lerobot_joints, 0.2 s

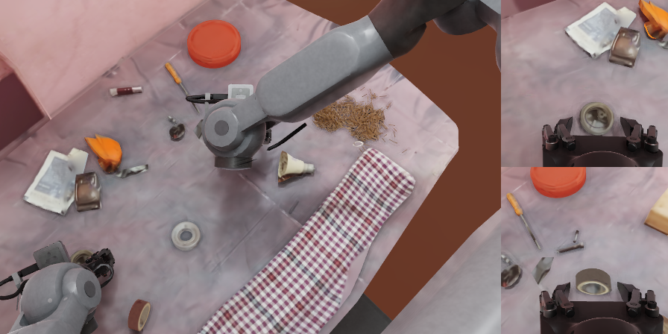R joints 8 62 -82 82 145 31 68, 524 -189 35, 35 -33 -88, -70 -71 0, 73. L joints 5 -42 66 -85 -92 23 -28, 531 214 19, 49 -13 -86, -26 -97 0, 73. Camera 116 171 968, 33 -31 -89, -69 -73 0
{"right_j1.pos": 8.1, "right_j2.pos": 62.2, "right_j3.pos": -81.7, "right_j4.pos": 82.4, "right_j5.pos": 145.0, "right_j6.pos": 31.0, "right_j7.pos": 67.7, "right_grip.pos": 81, "left_j1.pos": 5.2, "left_j2.pos": -41.7, "left_j3.pos": 66.0, "left_j4.pos": -84.6, "left_j5.pos": -92.4, "left_j6.pos": 22.9, "left_j7.pos": -28.0, "left_grip.pos": 82}

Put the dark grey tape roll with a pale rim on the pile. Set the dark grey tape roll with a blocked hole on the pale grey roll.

{"right_j1.pos": 8.1, "right_j2.pos": 62.2, "right_j3.pos": -81.7, "right_j4.pos": 82.4, "right_j5.pos": 145.0, "right_j6.pos": 31.0, "right_j7.pos": 67.7, "right_grip.pos": 36, "left_j1.pos": 5.0, "left_j2.pos": -41.7, "left_j3.pos": 66.0, "left_j4.pos": -84.3, "left_j5.pos": -92.3, "left_j6.pos": 23.6, "left_j7.pos": -27.3, "left_grip.pos": 37}
